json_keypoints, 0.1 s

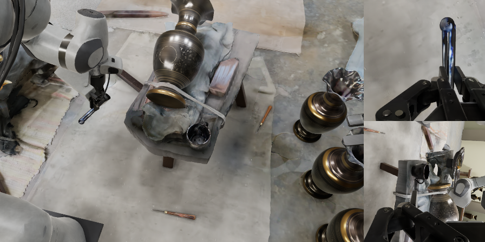R 300 -302 470, -12 90 -42, -9 41 91, 86. L 442 373 146, -26 17 -95, 43 90 4, 16. Camera 3 -46 899, 51 11 -86, 22 -98 0
{"right": {"points": [315.0, -410.1, 520.3, 305.4, -324.1, 421.8, 295.5, -280.5, 517.7]}, "left": {"points": [472.8, 352.7, 259.8, 449.6, 389.1, 146.3, 434.2, 356.3, 144.7]}}

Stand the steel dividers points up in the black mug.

{"right": {"points": [314.9, -409.9, 520.5, 305.2, -323.7, 422.4, 295.3, -280.4, 517.3]}, "left": {"points": [457.0, 326.0, 337.4, 438.1, 357.5, 222.7, 430.9, 338.9, 220.5]}}
